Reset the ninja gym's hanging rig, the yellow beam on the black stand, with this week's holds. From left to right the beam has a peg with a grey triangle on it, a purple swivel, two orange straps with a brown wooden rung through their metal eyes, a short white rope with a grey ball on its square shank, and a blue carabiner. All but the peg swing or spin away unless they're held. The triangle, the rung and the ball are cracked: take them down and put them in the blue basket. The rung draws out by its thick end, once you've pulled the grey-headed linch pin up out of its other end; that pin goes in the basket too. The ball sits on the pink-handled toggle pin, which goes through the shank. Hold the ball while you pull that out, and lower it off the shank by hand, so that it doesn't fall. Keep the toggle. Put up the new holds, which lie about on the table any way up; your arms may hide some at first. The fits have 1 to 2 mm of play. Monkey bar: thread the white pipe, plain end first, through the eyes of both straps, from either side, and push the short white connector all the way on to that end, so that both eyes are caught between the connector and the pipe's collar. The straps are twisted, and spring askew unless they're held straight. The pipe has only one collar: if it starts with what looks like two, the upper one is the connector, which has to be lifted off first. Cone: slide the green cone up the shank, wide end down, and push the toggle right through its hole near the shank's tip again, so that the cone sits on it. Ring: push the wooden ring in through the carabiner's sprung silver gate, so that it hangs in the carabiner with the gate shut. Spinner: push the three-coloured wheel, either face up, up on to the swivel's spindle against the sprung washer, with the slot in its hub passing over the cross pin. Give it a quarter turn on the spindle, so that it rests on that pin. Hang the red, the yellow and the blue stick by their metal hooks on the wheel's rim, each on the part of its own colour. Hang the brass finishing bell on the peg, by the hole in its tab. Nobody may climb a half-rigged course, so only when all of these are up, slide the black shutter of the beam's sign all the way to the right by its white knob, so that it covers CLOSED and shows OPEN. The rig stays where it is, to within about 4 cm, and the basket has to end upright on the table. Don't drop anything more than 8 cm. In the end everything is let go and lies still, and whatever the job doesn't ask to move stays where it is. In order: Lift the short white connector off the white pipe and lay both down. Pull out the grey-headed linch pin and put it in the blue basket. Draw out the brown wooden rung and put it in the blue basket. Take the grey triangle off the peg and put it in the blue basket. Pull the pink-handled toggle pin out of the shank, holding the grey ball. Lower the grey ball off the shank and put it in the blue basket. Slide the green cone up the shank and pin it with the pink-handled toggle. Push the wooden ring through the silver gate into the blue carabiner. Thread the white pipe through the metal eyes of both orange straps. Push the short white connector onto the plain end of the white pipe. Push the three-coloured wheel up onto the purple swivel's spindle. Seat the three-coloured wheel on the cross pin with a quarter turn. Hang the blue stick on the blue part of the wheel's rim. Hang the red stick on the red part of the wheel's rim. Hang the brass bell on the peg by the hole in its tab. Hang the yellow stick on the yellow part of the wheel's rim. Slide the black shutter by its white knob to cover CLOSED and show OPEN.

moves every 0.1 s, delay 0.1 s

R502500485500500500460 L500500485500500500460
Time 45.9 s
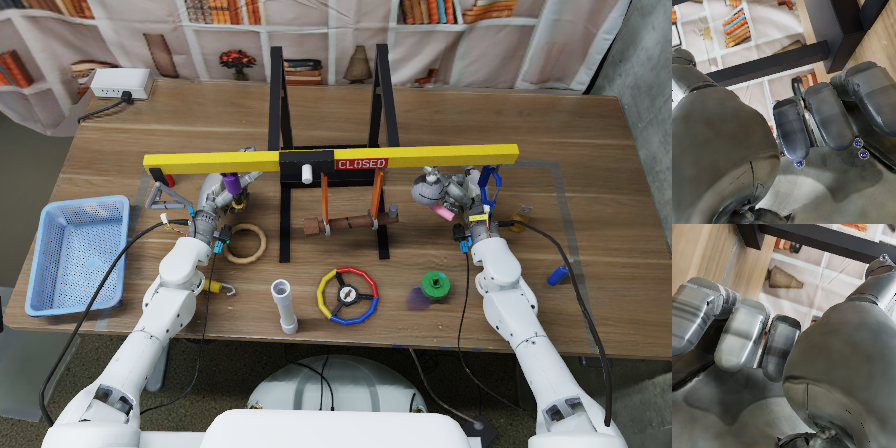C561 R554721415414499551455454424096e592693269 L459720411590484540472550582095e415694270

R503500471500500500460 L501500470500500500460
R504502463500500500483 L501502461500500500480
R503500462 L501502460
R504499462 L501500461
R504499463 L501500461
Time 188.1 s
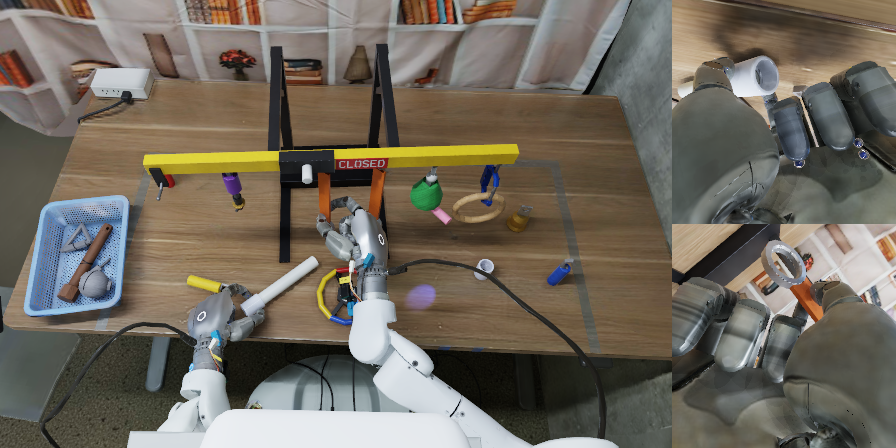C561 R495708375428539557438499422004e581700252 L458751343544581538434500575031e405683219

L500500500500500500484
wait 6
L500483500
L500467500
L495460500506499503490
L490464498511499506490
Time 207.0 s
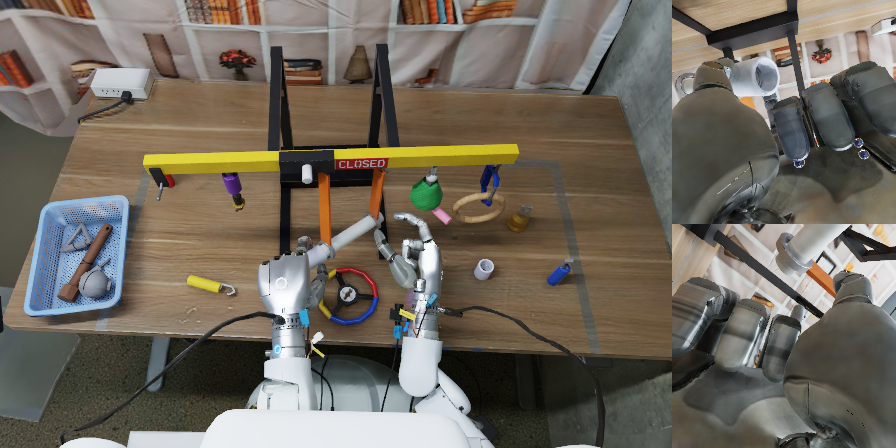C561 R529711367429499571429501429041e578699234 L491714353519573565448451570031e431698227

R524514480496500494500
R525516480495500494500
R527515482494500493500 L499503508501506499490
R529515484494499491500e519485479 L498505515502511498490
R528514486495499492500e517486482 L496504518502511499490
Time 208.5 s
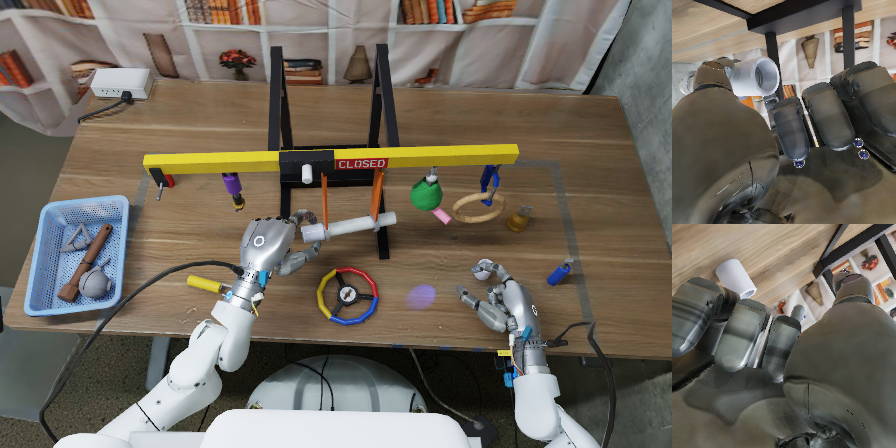C561 R572733350437554556435503424041e607675216 L490718370555568549483452586031e403689246

R528513511493499492500 L496502516501512500490
R527512513493499493500 L495501515501511501490
R521509514495499495500 L496501510500505501490
R516507514496500496500 L497501505
R512506513497500497500 L499502500
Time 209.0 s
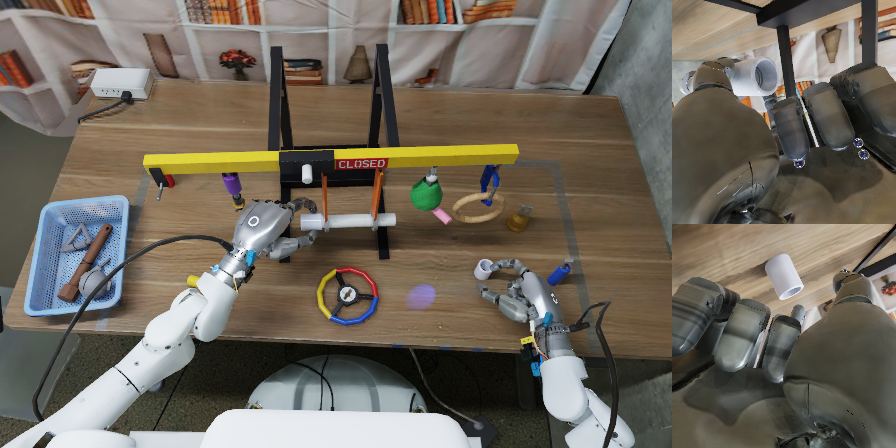C561 R582739356442566548437501423041e612672221 L489718375561567542494451587031e399686255

R509504511498500498500 L499502500
R508504508498500498500 L499502500
R506504506 L499502499
R505503505499500499500
R505504505498500499500
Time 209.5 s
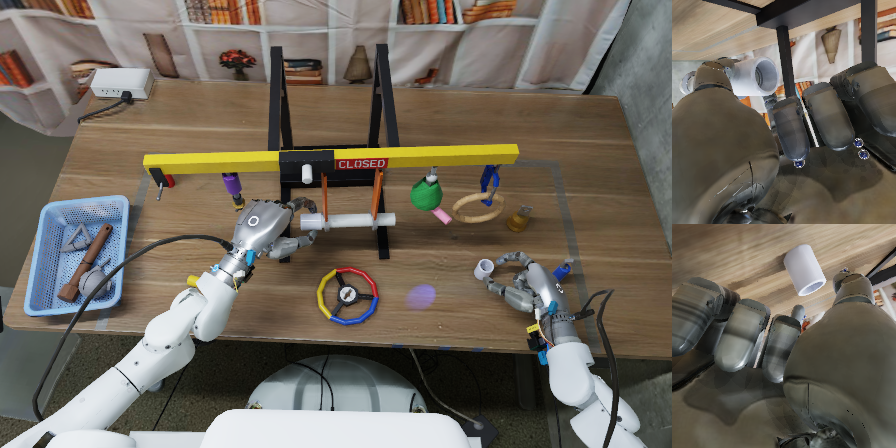C561 R586741360444569546437501422041e614673225 L489718375561567542494451587031e399686255

R505504505
R504503505499500499500
R502502503
hold
hold
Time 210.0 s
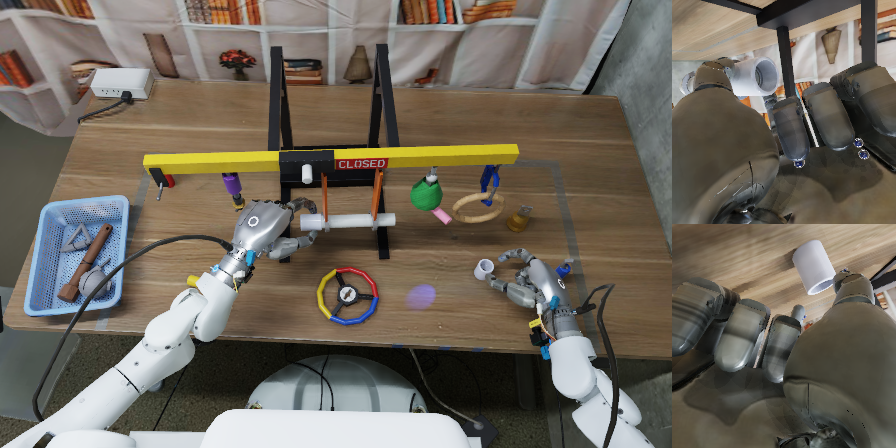C561 R587741361445570545437500422041e614673226 L489718375561567542494451587031e399686254

hold
R497506502499500500511
R494510503500500500511
R493510504500500500505
R494508502
R495505503
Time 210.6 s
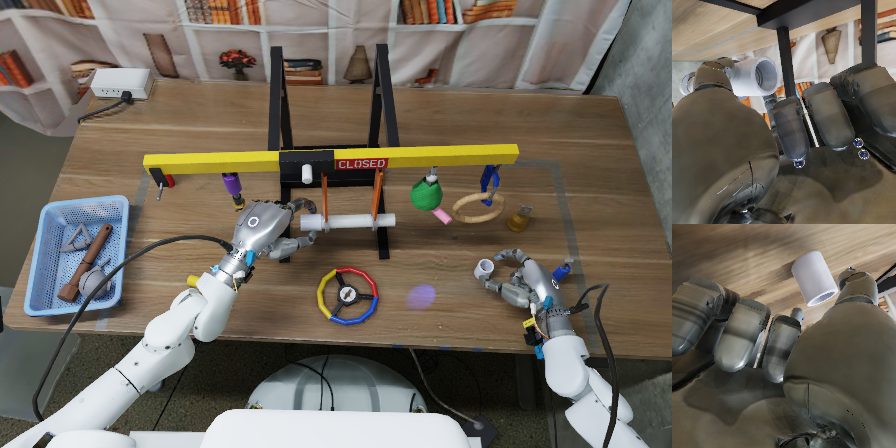C561 R585745363445570545437500422051e613675228 L489718375561567542494451587031e398686254

R496505503
R496505503
R496506503
R496506503
R498503502
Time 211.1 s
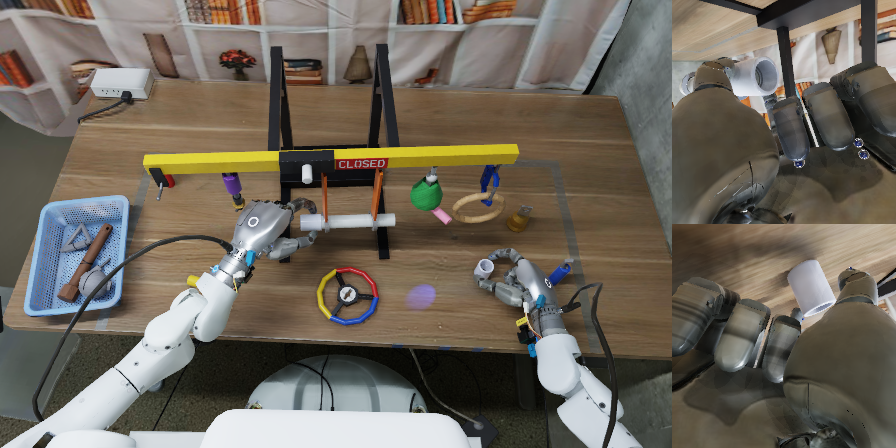C561 R583748364445570545437500422051e612677230 L489718375561567542494451587031e398686254

hold
hold
hold
hold
R500500500500500500461
R500500500500500500461
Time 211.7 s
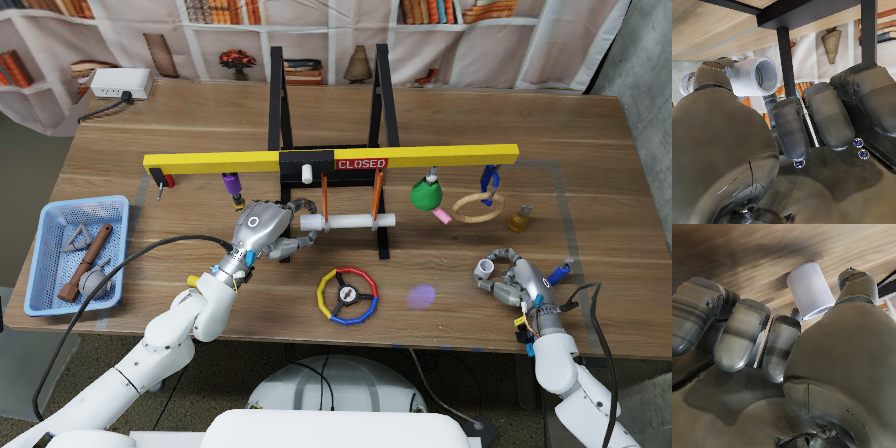C561 R583748364445570545437500422030e612677229 L489718375561567542494451587031e398686254

R500500500500500500485
R500500500500500500486
R500500500500500500486
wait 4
R504489497500501501490
R508478494500502503490
R500473485499504509490
R491475477499505514490
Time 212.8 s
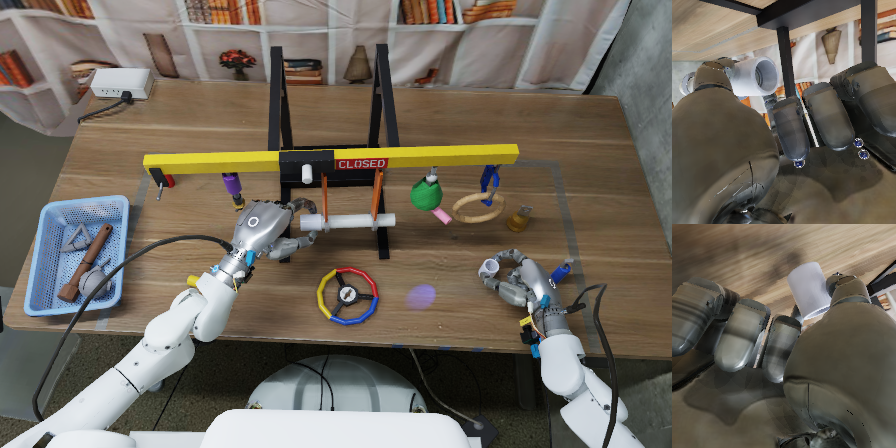C561 R585741362442567546434495425030e612675226 L489718375561567542494451587031e398686254

R489486481499503510490
R486486489499504511490
R482482493499506516490
R476482497498505518490
R476485502498504517490
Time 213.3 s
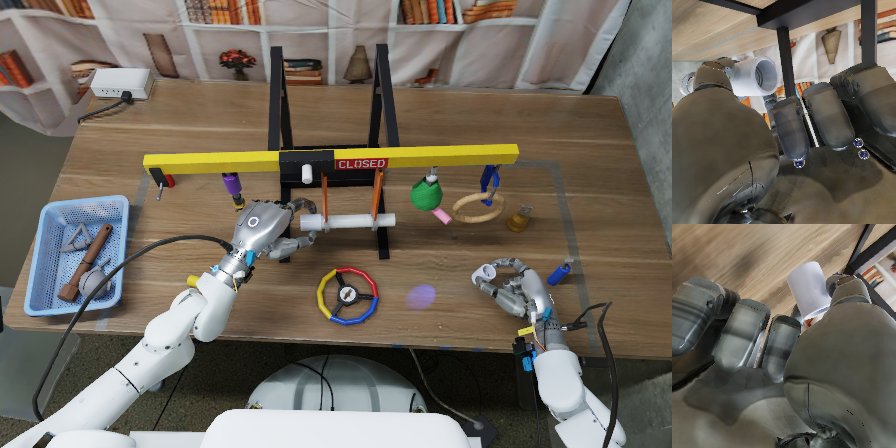C561 R577735355431552550431475432030e608675217 L489718375561567542494451587031e398686254

R474485509499504517490
R472486511498504518490 L500500499
R471486512498503519490
R471485513499502519490
R471486513499501518490
